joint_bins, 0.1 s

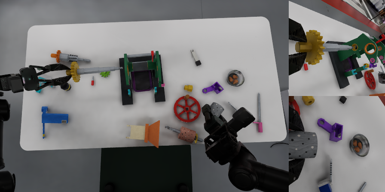R joints -30 -70 83 -130 -99 -37 -69, 352 -298 39, 53 -23 -81, -62 -76 -20, 55. L joints -32 43 -19 -49 9 -40 -76, 514 298 123, 29 -80 -52, -91 -5 -42, 22. Camera 284 -8 867, 17 1 -99, -3 -100 -1

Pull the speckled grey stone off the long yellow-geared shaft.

129 128 128 129 128 127 129 114 128 128 128 128 128 128 128 22
